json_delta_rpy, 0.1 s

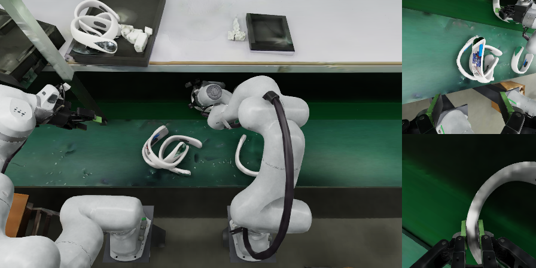R 648 -13 40, 43 28 -86, 55 -84 1, 19. L 332 376 352, 21 -51 -83, 5 -84 53, 88. Camera -102 -48 1116, 46 0 -89, 0 -100 0

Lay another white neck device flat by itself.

{"right": {"position": {"x": 0.4, "y": 0.2, "z": -3.0}, "rotation": {"roll": 0.1, "pitch": 0.0, "yaw": 0.1}, "grip": 0.00}}
